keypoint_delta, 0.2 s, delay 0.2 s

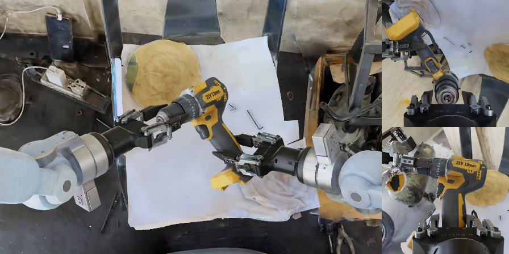R 65 1136 252, -80 51 31, 55 44 70, 50. L -31 1070 303, 70 49 53, -72 53 45, 57. Camera 1291, 0 97 25, 100 0 0

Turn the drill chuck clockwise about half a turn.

R500500500524519530476481470 L495496494502499496496504500
